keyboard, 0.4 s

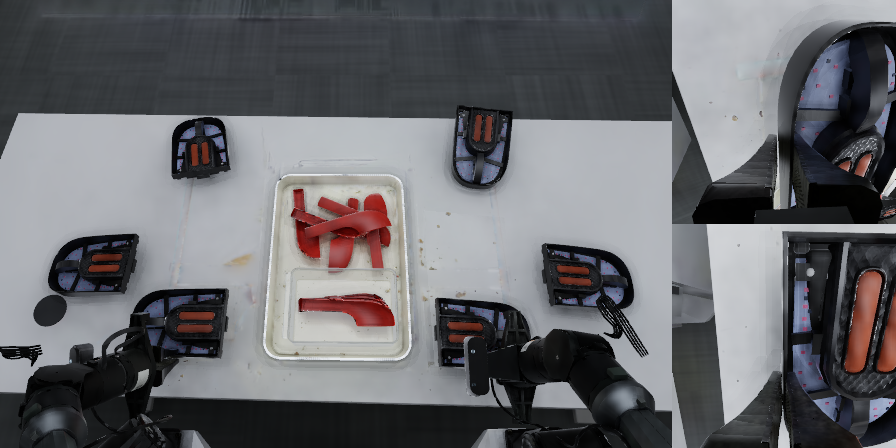R 248 810 127, -14 98 10, 2 -10 99, 3. L -286 796 144, 29 88 37, 0 -39 92, 9. Camera 856, -1 90 43, 100 2 0

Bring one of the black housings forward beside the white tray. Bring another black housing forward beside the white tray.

R> x3 L> d2 f12 s3 k1 q1 l1 x9
